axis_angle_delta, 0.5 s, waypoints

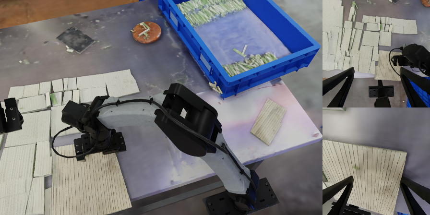R 266 113 24, 0 20 -98, 0 -98 -20, 98. L 271 289 306, 44 -3 -90, -2 -100 2, 98. Camera -109 31 813, 52 -17 -84, -31 -95 0

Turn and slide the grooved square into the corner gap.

right position: -0.5 -1.9 1.0; rotation: -0.47 0.38 0.80 0.8
left position: 0.0 0.0 0.0
